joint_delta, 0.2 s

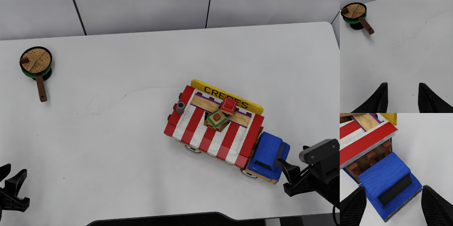R joints -34 48 -28 48 55 -78, 226 -293 204, 69 28 -67, 38 -93 0, 56. L joints 38 46 -28 -52 56 82, 228 299 209, 71 -25 -65, -35 -94 -2, 30. Camera 24 -13 940, 40 -2 -92, -6 -100 0

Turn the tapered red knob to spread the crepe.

R500500500500500500501 L503504500504513501501
